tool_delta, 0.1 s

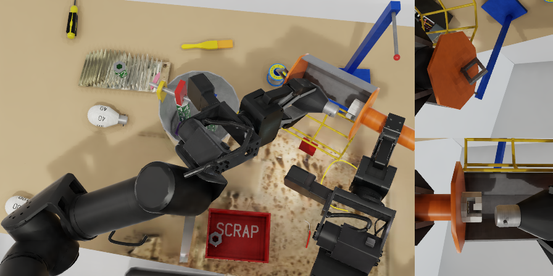R 307 727 223, 44 3 90, -16 -98 11, 30. L 165 744 281, 82 31 48, 8 -90 44, 50. Camera 1087, 0 96 27, 100 0 0

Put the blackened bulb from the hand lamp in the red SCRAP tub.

R501499500500500500470 L497500454500499500459
